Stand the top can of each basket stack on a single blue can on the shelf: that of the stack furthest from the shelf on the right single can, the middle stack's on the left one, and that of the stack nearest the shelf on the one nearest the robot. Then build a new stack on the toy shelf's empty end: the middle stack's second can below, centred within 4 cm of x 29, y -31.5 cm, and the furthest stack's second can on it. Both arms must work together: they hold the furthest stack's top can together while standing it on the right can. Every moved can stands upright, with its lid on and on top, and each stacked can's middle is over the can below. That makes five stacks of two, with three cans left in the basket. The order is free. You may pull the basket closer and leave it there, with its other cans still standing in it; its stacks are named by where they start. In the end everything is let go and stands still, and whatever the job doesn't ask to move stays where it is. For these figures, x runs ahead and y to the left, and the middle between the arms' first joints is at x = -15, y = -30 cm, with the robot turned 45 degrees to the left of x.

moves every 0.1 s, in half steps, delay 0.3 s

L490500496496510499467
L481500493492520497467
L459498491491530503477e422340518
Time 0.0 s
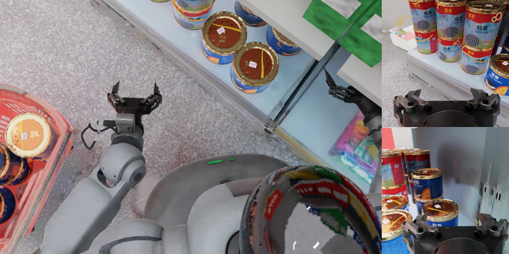C581 R600782343466529590594501535097e603765188 L462781330501558581600499499097e405737194

L452502486487536504494e433332516
L439502486484548510500
L428502483482556509500
L410502482482558513500
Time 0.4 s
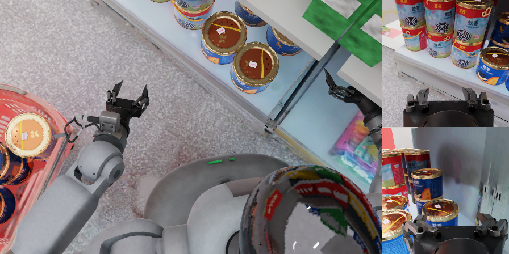C581 R600782343466529590594501535096e603765188 L459781328517563576598497481065e397719195

L406504481481562515500e479450543
L406508481483564520500e475446567
L407512483485562520500
L414516482487560520500
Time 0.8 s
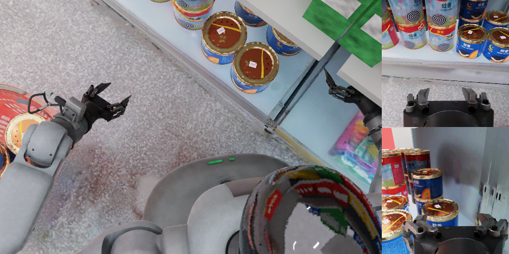C581 R600782343466529590594501535096e603765188 L451781323539572558584498446065e393706194

L416520483491560521500
L418526483492560523500
L418532479494560523500
L423536478496562524500
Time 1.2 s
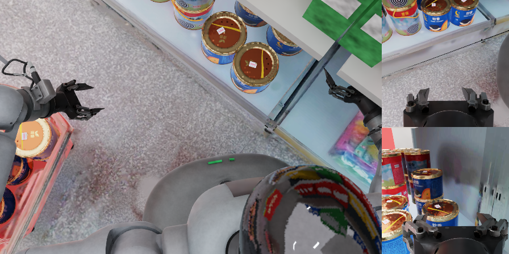C581 R600782343466529590594501535096e603765188 L435784316550584523543499410065e388694212

L423542476498562524500
L427540476501560522500
L429540475503558521500
L440534480505550517500e504484523
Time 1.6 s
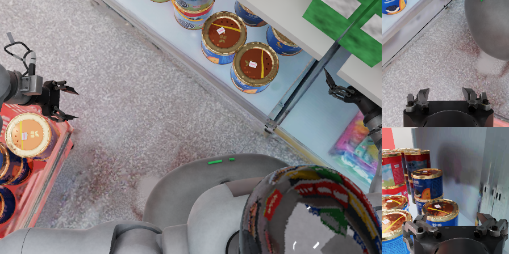C581 R600782343466529590594501535096e603765188 L422790311542591501503500400065e388688227

L452528482506544515500e504486515
L464520486504534511500
L479516491503524507500
L488508496501512504500
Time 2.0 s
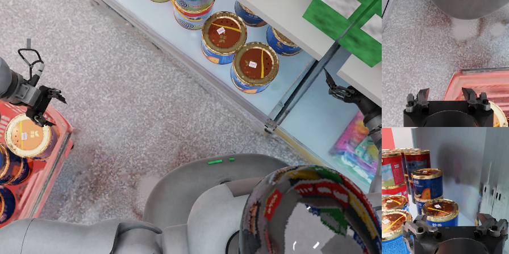C581 R600782343466529590594501535096e603765188 L406799305523597489458500409065e389685235

hold
hold
hold
L499520494500502500495
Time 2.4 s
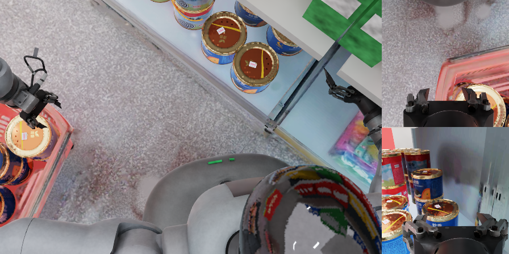C581 R600782343466529590594501535096e603765188 L401802303517598488445499416065e389684235

L498542488500500500495
L497558483498500500491
L496564489500500500491
L497564495500500500491
L495566495498498502491
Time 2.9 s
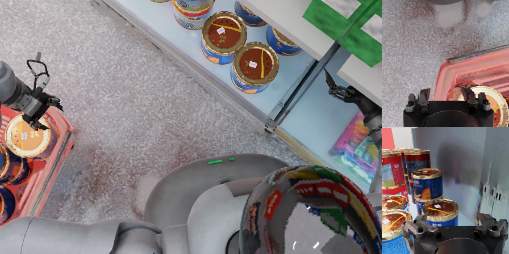C581 R600782343466529590594501535096e603765188 L402807302517598488444500417060e389685237

L494560499498498502492
L494554499500498502495
L495542503
L501530506e511504536
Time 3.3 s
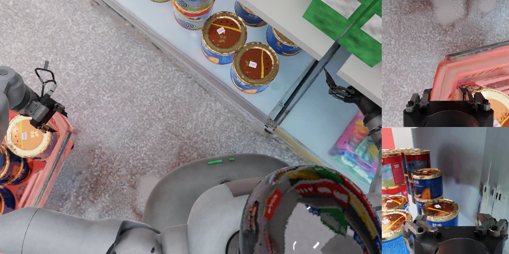C581 R600782343466529590594501535096e603765188 L402820302518598488444500417048e391687244

L502514512e509498530
L502504512
L502498512
L502498512
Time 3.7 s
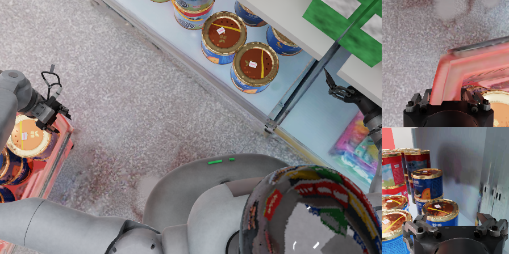C581 R600782343466529590594501535096e603765188 L403828302517598488445499417045e393689250

L504498513
L504496513
L504496513
L504496513
L504496511
L504496511
L508494513502500498500
L512492516
L517490519503502496500
L523488520505502495500
L531486523505502495500
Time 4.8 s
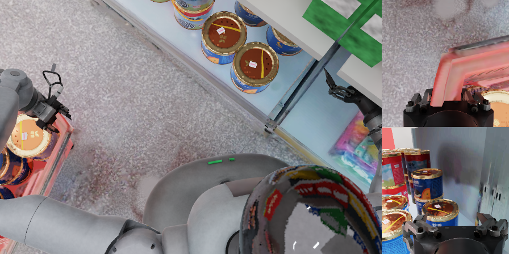C581 R600782343466529590594501535096e603765188 L402829302516598487445498417045e393688252

L539486524505502495500
L546484528505502493500
L554482529507504491500
L560484530507504491500
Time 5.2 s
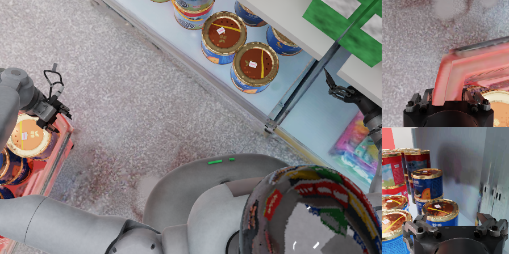C581 R600782343466529590594501535096e603765188 L403828302516598487444498417046e393688252

L564484530506504491500
L562486528506504491500
L563486526506504491500
L563486524505506493500
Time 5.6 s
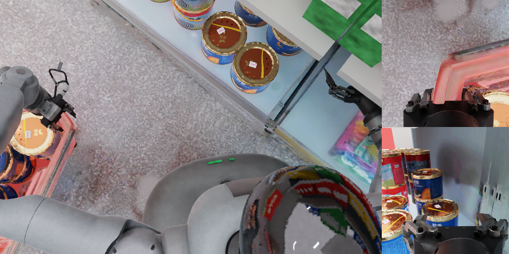C581 R600782343466529590594501535096e603765188 L407827303516598487443498418047e393687252

L565486522505506493500
L567486523505506493500
L570486521503506492500
L570486521503506492500
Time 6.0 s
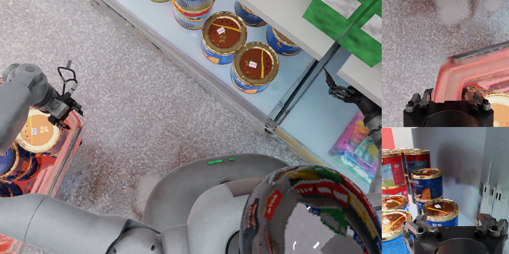C581 R600782343466529590594501535096e603765188 L413826304516598487441499420047e394687254

L570486521503504492500
L570486521503504492500
L570486519504504490500
L570486519504504490500
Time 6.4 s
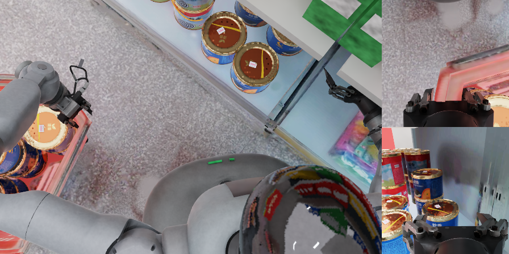C581 R600782343466529590594501535096e603765188 L419825305515598486438499421047e395686256

L568488519503504492500e512488524
L568488519503504492500e514488525
L568488517503504492500
L566488516503504492500
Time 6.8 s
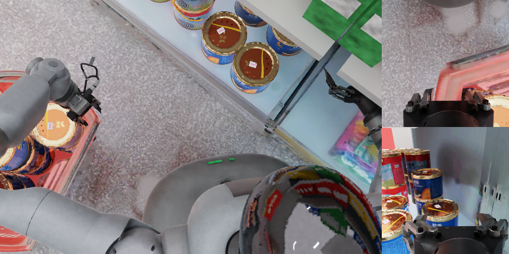C581 R600782343466529590594501535096e603765188 L427825307515598486437499423047e396685259

L566488516503504492500
L566486516503504492500
L566486516503504492500
L566488516503504492500
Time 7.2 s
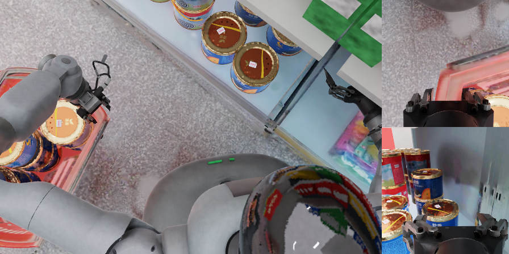C581 R600782343466529590594501535096e603765188 L433824308515598486435499424047e398684263

L566488516503502492500
L566488516501502492500
L567488515501504492500
L566488516503504492500
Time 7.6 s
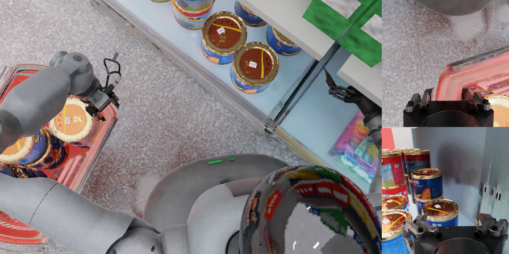C581 R600782343466529590594501535096e603765188 L440823310514598486434499425047e400683266

L564488516503502492500
L564488516501502492500
L564488516501502492500
L564488516503502492500
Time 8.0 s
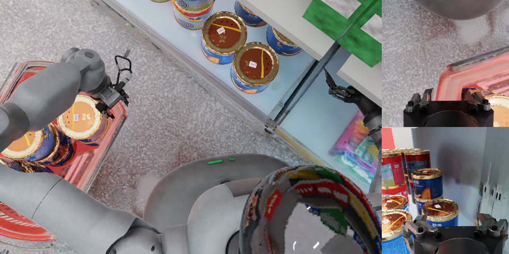C581 R600782343466529590594501535096e603765188 L446822311514598486433499426047e402683269

L562488516503502494500
L562488516503504494500e522492528
L564488518503504492500e524492528
L564488518503502492500
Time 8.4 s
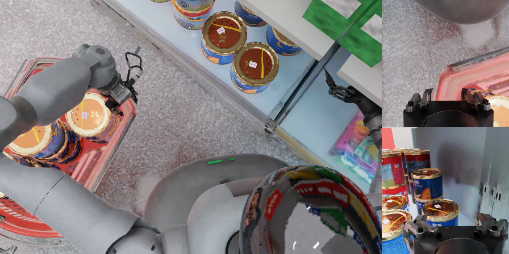C581 R600782343466529590594501535096e603765188 L454821313514598486432499427047e405683274

L560488518503500492500
L560488518501502494500
L560488518501502494500
L561488522503502492500
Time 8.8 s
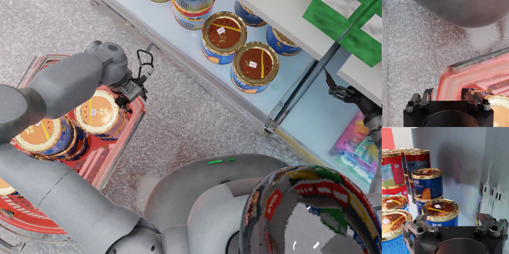C581 R600782343466529590594501535096e603765188 L461821315514598486431500427047e409682278

L559488521503500492500
L559488521503500494500
L559488521503500494500
L559488523503502492500
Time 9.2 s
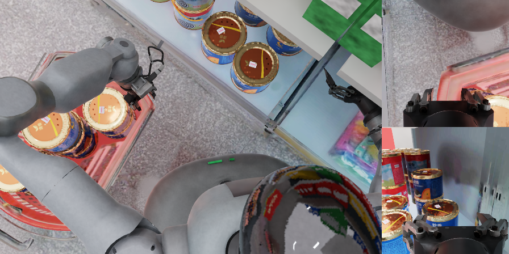C581 R600782343466529590594501535096e603765188 L468820317514598485431499428047e413682282

L559488523503502492500
L557488523503500494500
L559488523503500494500
L559488523503500492500
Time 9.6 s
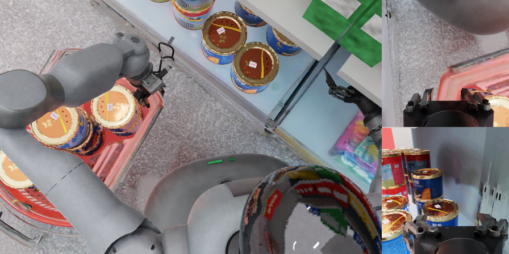C581 R600782343466529590594501535096e603765188 L474819319514598485430499428047e416683286

L557488523503500492500
L557488523503500494500
L557488525503500494500e531494523
L559488525503500492500
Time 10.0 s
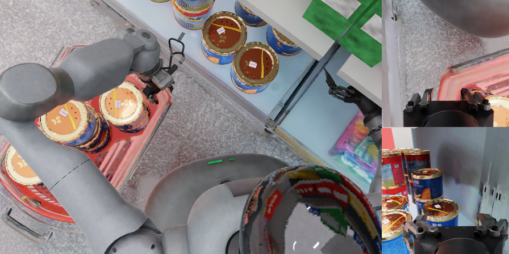C581 R600782343466529590594501535096e603765188 L481818322514598485430499428047e420683289

L556488527503500492500
L554488527503500494500
L556488527505500495500
L559486525505500495500
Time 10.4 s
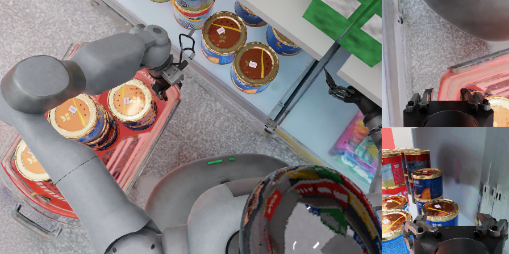C581 R600782343466529590594501535096e603765188 L487818324515598485430499428047e425683293

L559486525503498492500
L559486525503498492500
L556488527503500494500
L556488527503500494500
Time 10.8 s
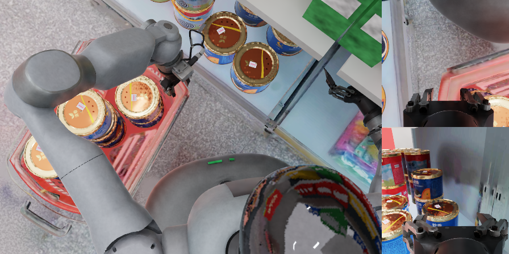C581 R600782343466529590594501535096e603765188 L494817327514598485430499428047e430683296

L556488527503498494500
L556486527503498492500
L556486527503500492500
L556486527503500494500
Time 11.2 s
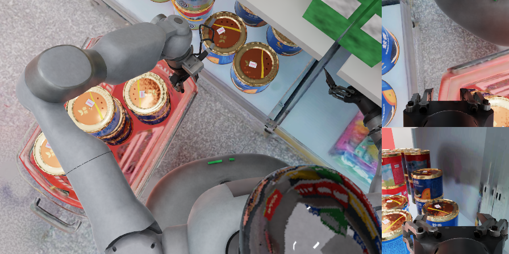C581 R600782343466529590594501535096e603765188 L500816330514598485431499428047e434684299

L558488527503498494500
L556488527503498492500
L554488527503498492500
L549490524503500494500
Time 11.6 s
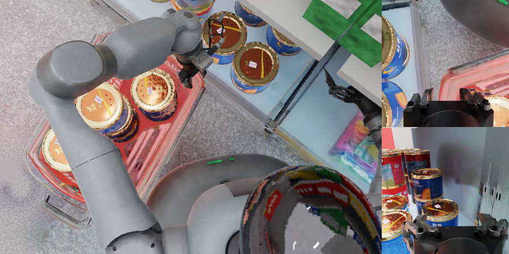C581 R600782343466529590594501535096e603765188 L505816333514598485431499428047e438685301

L547492524503500494500
L545492523503498494500
L545490521503498494500
L536492516503500494500
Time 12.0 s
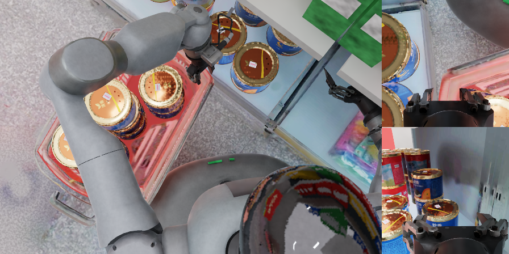C581 R600782343466529590594501535096e603765188 L512815336515598485432499427047e444686303

L529492511503500492500e498510500
L523494510503500494500e494510499
L521494507
L521494507
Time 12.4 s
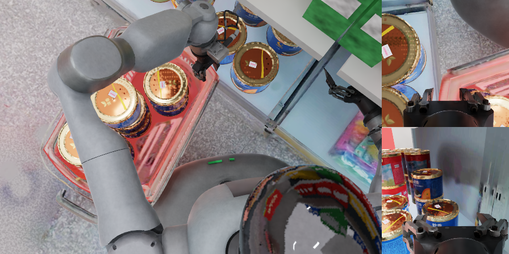C581 R600782343466529590594501535096e603765188 L515815338515598486432500427047e446687304

L521494507503500494500
L521494507503500494500
L521494507503500494500
L509502506500500498500
L498510502500500500500
L495510503500498500500
L495506507500496500500
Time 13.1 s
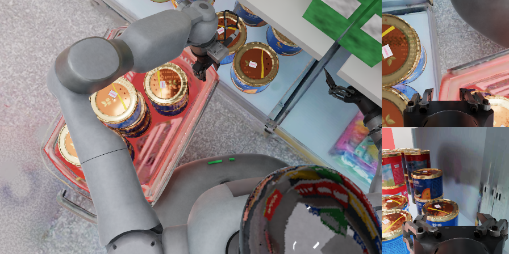C581 R600782343466529590594501535096e603765188 L515815338515598486432500427047e445688304

L492502513502494500500
L487500516502492502500e486512496
L484498522502492502500e485514496
L484498522502492500500
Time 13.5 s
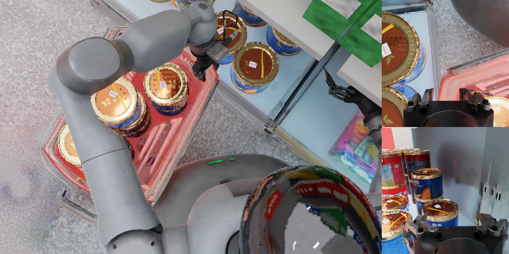C581 R600782343466529590594501535096e603765188 L515816338515598485433499426046e446689304

L480498525504492501500
L479498529504490501500
L477496533504490503500
L476496535504488503500
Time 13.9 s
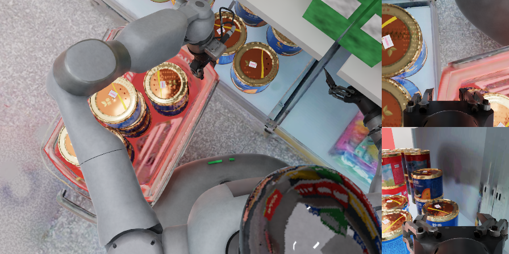C581 R600782343466529590594501535096e603765188 L513816340515598486436498424045e444691303

L478496537504488501500
L480496539504488499500
L484494538504490499500
L486492538504490499500
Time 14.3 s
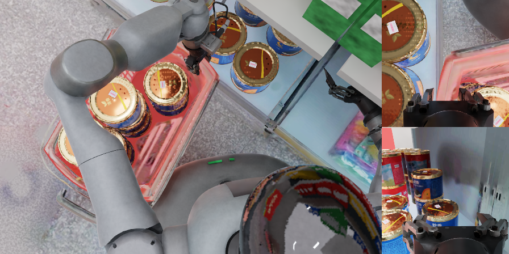C581 R600782343466529590594501535096e603765188 L509816344514598488441498419045e443691303

L491492531504492499500
L496492528506496499500
L499494522506498499500
L499494522
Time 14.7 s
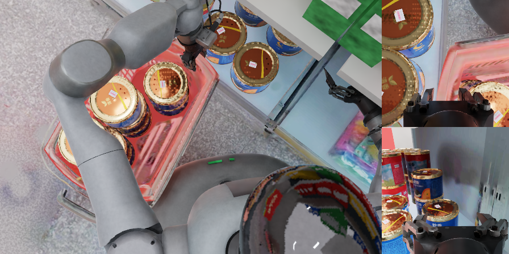C581 R600782343466529590594501535096e603765188 L507816348515598488445498416046e442692303

L499494522
L499494522
L499494522
L499494522
L501498508504498499500
L505504497502500498500
L500504500
L497502504500502500500
L491500507
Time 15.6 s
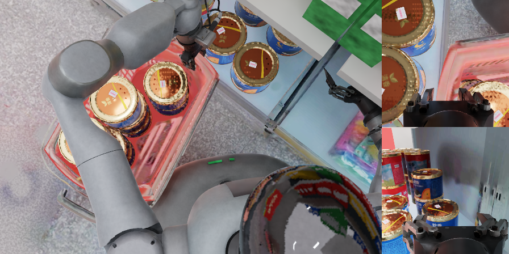C581 R600782343466529590594501535096e603765188 L506816348515598489446499416046e442692303

L486500512
L481500515
L477500519502498502500
L475500520504496503500
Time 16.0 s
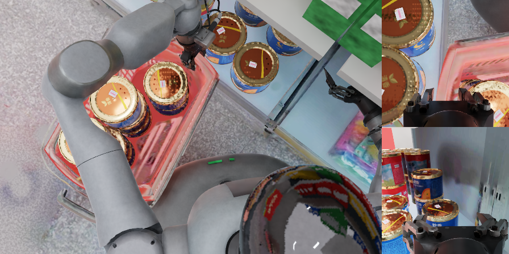C581 R600782343466529590594501535096e603765188 L506816348516598489445499417045e441692302

L473500520502494502500
L470498524502494502500
L470498524502494502500
L472500522500492502500
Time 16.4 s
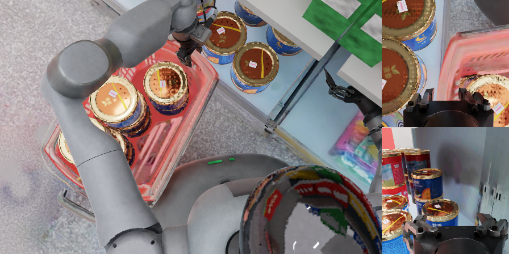C581 R600782343466529590594501535096e603765188 L503816351515598490446500416045e441692302

L472500522500492500500
L477500521500494500500
L481498517500494500500
L488498510
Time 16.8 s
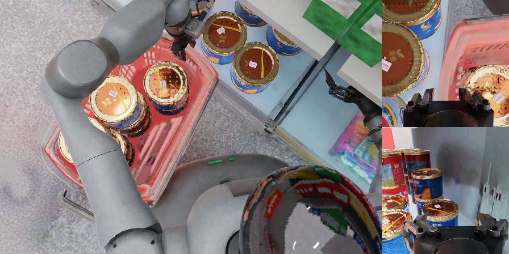C581 R600782343466529590594501535096e603765188 L499815355515599491449500414045e441692302

L493500503
L496502501
L496502501
L496500499
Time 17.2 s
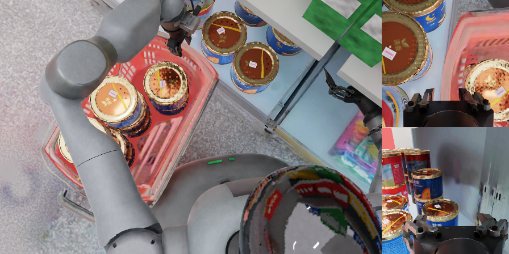C581 R600782343466529590594501535096e603765188 L496815359515599492452500412045e440693302

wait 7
L502506498
L509510495
L503510496500502502500
L496506499498506502500
L489502504
L484502510
L480502511
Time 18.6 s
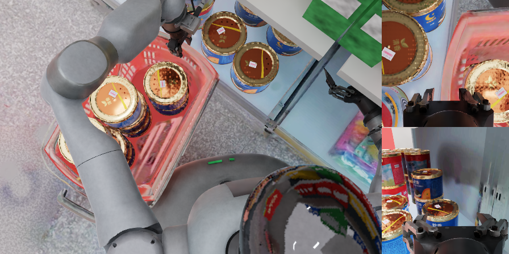C581 R600782343466529590594501535096e603765188 L496816358515599492452500412045e441693302

L478502513502502502500
L475500516502500502500
L475498520502498500500
L470496524504494501500
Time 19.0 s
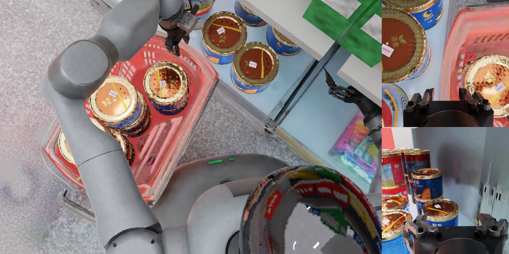C581 R600782343466529590594501535096e603765188 L494816360514599491450499413045e441694302

L467496529504492503500
L469496530504494503500
L475494530504494501500
L475494532504494499500
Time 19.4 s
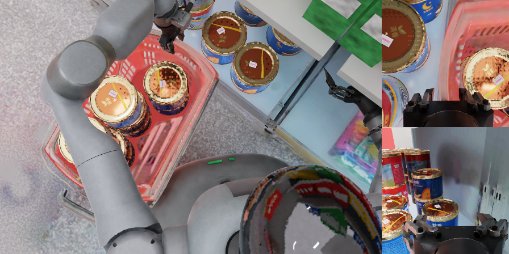C581 R600782343466529590594501535096e603765188 L489815362514599491451499413045e440694302

L476492535504494499500
L481492531506494499500
L490494525506496501500
L495494519
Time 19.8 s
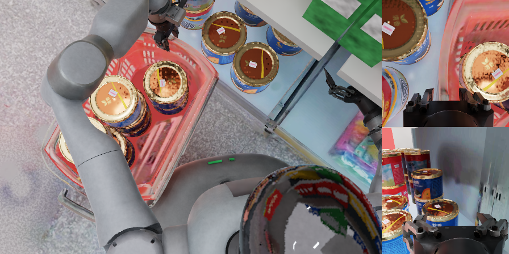C581 R600782343466529590594501535096e603765188 L486815364514599491453498412046e440695302

L495494519
L495494517
L495494517
L495494517
